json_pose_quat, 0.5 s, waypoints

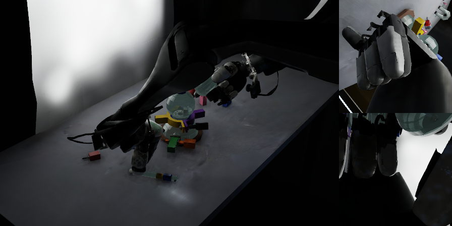R 367 60 185, 34 87 35, -63 -7 77, 62, tips 42 117 70, 45 30 77, 27 74 5, 40 74 -9, 51 73 -27. L 402 286 32, -41 -17 -90, 39 -92 -1, 33, tips 35 -103 70, 35 -43 71, 12 -75 5, 24 -76 -10, 38 -77 -26. Camera -248 942 737, 56 -66 -51, -76 -65 0
{"right": {"position": [0.367, 0.060, 0.185], "rotation": [0.385, -0.066, 0.564, 0.727], "gripper": 0.062, "thumb": [0.042, 0.117, 0.070], "index": [0.045, 0.030, 0.077], "middle": [0.027, 0.074, 0.005], "ring": [0.040, 0.074, -0.009], "little": [0.051, 0.073, -0.027]}, "left": {"position": [0.402, 0.286, 0.032], "rotation": [0.041, 0.954, 0.195, -0.222], "gripper": 0.033, "thumb": [0.035, -0.103, 0.070], "index": [0.035, -0.043, 0.071], "middle": [0.012, -0.075, 0.005], "ring": [0.024, -0.076, -0.010], "little": [0.038, -0.077, -0.026]}}

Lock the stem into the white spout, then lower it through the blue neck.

{"right": {"position": [0.365, 0.061, 0.186], "rotation": [0.383, -0.066, 0.564, 0.729], "gripper": 0.018}, "left": {"position": [0.355, 0.265, 0.020], "rotation": [0.074, 0.936, 0.229, -0.255], "gripper": 0.031, "thumb": [0.035, -0.102, 0.069], "index": [0.035, -0.044, 0.071]}}
